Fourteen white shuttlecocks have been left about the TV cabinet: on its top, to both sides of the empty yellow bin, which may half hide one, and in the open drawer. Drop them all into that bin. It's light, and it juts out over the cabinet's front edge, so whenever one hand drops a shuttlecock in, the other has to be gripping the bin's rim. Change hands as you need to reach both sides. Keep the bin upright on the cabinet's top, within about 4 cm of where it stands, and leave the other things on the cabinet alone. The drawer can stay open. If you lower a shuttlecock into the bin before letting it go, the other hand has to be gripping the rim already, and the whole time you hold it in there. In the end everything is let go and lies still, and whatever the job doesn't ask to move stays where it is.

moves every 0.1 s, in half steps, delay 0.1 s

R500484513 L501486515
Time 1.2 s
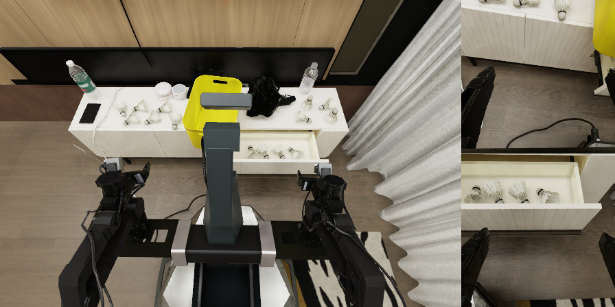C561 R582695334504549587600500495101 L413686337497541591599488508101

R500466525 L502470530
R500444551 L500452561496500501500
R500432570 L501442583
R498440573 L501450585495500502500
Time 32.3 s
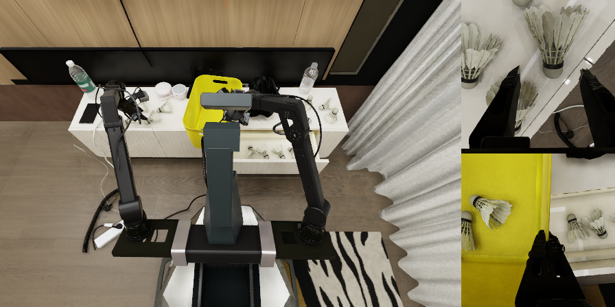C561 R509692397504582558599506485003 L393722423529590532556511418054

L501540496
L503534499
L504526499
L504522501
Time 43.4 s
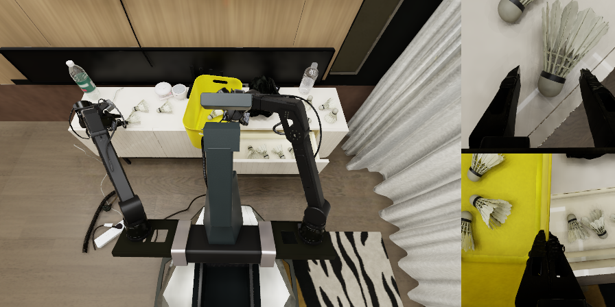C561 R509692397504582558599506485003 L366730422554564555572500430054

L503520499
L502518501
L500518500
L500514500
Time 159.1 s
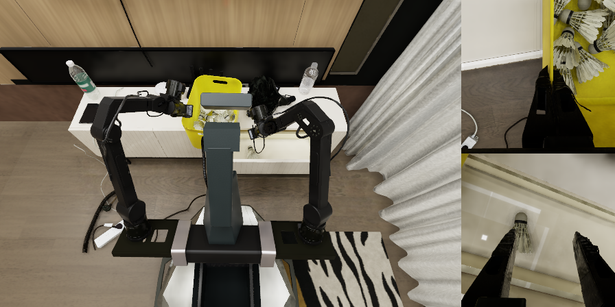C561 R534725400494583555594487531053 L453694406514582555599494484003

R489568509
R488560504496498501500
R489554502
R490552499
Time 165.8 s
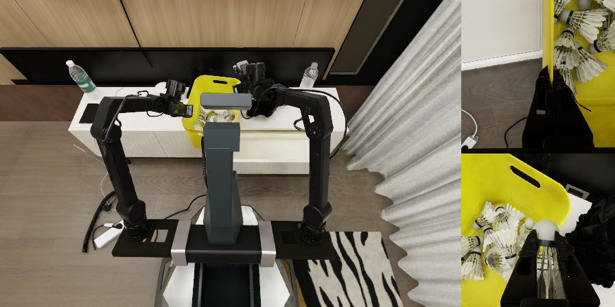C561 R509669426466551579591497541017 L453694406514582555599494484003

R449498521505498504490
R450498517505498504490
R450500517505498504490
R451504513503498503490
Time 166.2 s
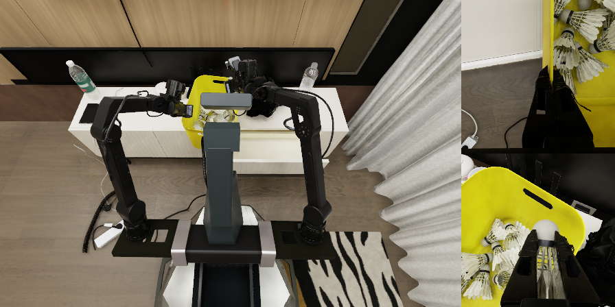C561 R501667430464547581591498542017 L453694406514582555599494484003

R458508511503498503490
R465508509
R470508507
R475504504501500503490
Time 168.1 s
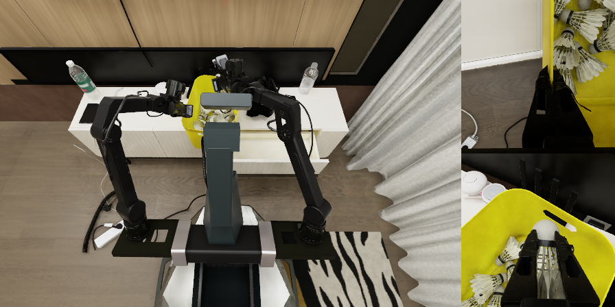C561 R489667434462542582590500543016 L453694406514582555599494484003

R513490492500500500540
R533474477500500500535
R551450469501500503515
R563434462
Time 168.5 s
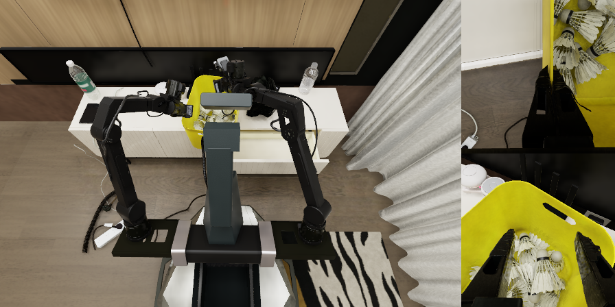C561 R492668431462545581590499544057 L453694406514582555599494484003

R565428463504502506500
R566432461505502504500
R564436461
R543454474
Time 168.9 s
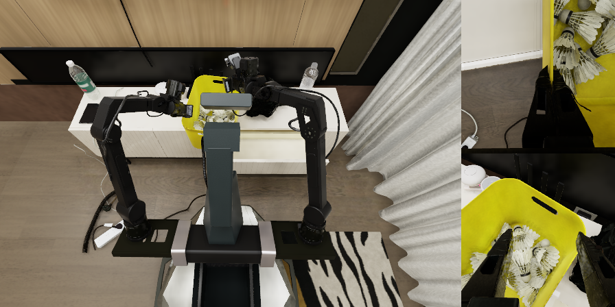C561 R502658423461544581590499543059 L453694406514582555599494484003

R522470491
R507490498
hold
hold
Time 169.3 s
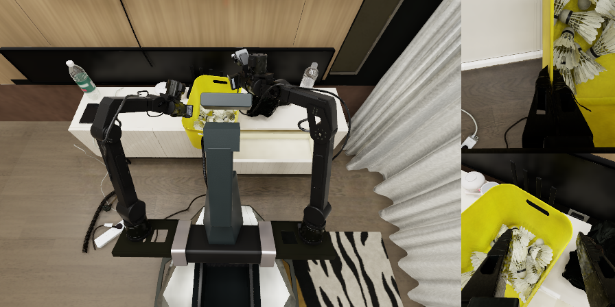C561 R507652422461541582590500543059 L453694406514582555599494484003

hold
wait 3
L500500500500500500540
L500498500500500500540
L498480499502500501540
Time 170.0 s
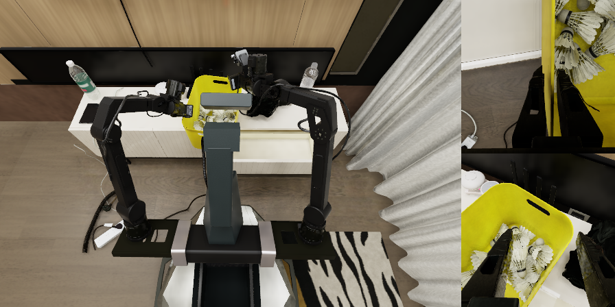C561 R507653421461542582590500543059 L454694406514582555599494484022

L496462501502500501528
L489432496502500501515
L481412494502500501505
L471408486
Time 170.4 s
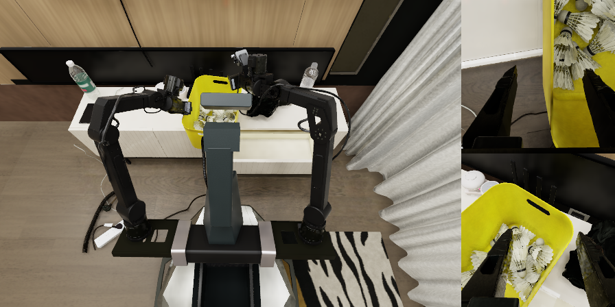C561 R507653421461542582590500543059 L452686405514583554598494484060

L464414481
L454432474
L448444467
L463468479
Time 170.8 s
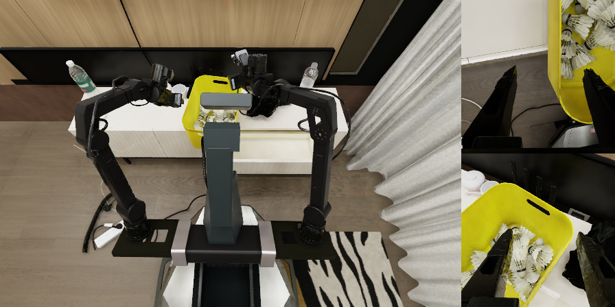C561 R507653421461542582590500543059 L444670399514582555598494484060

L484486492
hold
L501504498
L501504498
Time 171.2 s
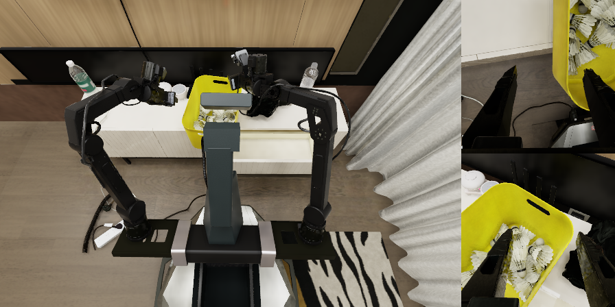C561 R507653421461542582590500543059 L442668399514581556599494484060

hold
hold
hold
hold
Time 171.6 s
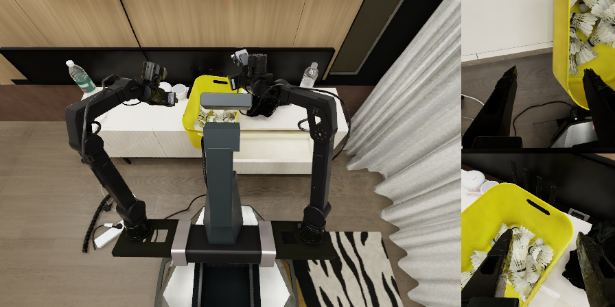C561 R507653421461542582590500543059 L442668399514582556599494484060

hold
hold
hold
hold
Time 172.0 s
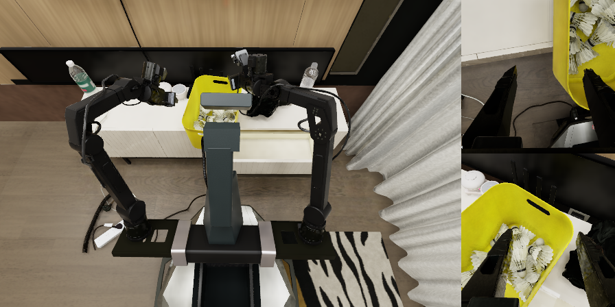C561 R507653421461542582590500543059 L442668399514582556599494484060

hold
hold
hold
hold
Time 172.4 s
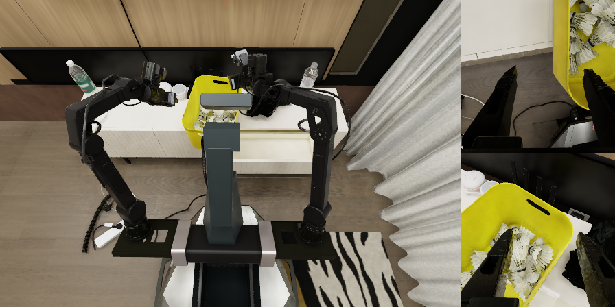C561 R507653421461542582590500543059 L442668399514582556599494484060

done
